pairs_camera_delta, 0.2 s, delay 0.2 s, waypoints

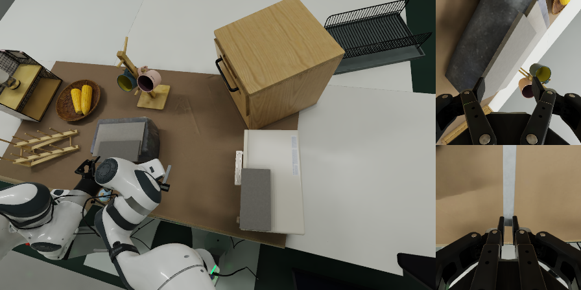R -231 173 837, 15 31 94, 96 19 -22, 14. L -462 76 844, 8 -63 77, -62 -64 -45, 70. Camera 921, -15 -34 -93

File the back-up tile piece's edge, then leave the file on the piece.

R: position x=-2 y=-30 z=-30 rotation rx=-1.3 ry=-0.1 rz=+0.6 grip=-14 | L: position x=+3 y=-20 z=-1 rotation rx=-18.0 ry=+8.6 rz=-11.3 grip=-1
